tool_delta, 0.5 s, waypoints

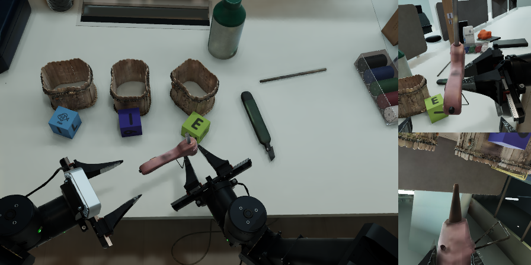R 46 700 312, -48 5 88, -85 24 -48, 25. L -76 660 234, 85 2 53, 52 16 -84, 67. Camera 851, 7 89 45, 100 -8 0

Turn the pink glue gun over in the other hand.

R500499500500500500475 L492493555502509507499
